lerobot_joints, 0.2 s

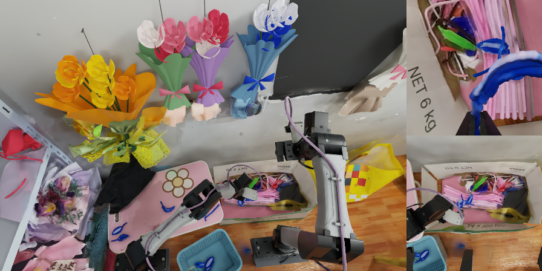R joints -14 75 89 -79 -6 -11, 272 -324 771, 44 -1 -90, -2 -100 0, 90. L joints -57 173 119 -7 0 58, 319 -223 272, 26 -40 -88, -85 34 -41, 4. Camera -93 12 1455, 57 -3 -82, -10 -99 -3
{"right_j1.pos": -13.6, "right_j2.pos": 74.6, "right_j3.pos": 89.2, "right_j4.pos": -79.0, "right_j5.pos": -5.6, "right_j6.pos": -11.0, "right_grip.pos": 100, "left_j1.pos": -57.2, "left_j2.pos": 172.7, "left_j3.pos": 118.8, "left_j4.pos": -7.4, "left_j5.pos": -0.2, "left_j6.pos": 57.9, "left_grip.pos": 4}

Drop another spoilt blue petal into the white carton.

{"right_j1.pos": -13.6, "right_j2.pos": 74.6, "right_j3.pos": 89.2, "right_j4.pos": -79.0, "right_j5.pos": -5.6, "right_j6.pos": -11.0, "right_grip.pos": 100, "left_j1.pos": -57.2, "left_j2.pos": 173.0, "left_j3.pos": 118.7, "left_j4.pos": -6.6, "left_j5.pos": 0.4, "left_j6.pos": 58.2, "left_grip.pos": 0}
